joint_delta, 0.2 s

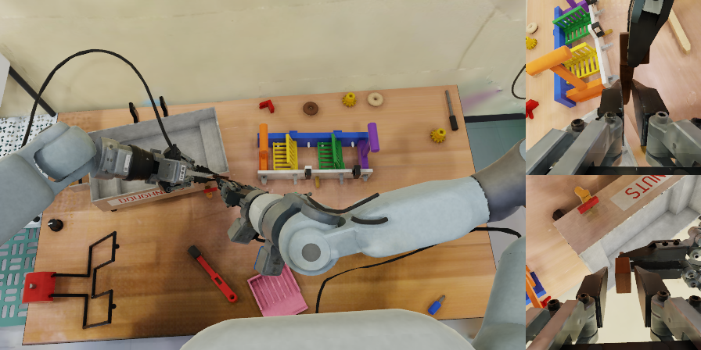R joints 16 57 -77 128 -51 -34 -52, 411 89 185, 62 49 -62, -3 80 60, 24. L joints -17 -23 71 -98 -35 -17 47, 429 111 172, 4 -80 -60, -91 22 -36, 9. Camera 101 26 965, 38 -2 -92, -6 -100 0

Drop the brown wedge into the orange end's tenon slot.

R456495541496467529474476 L500500500501500500501491
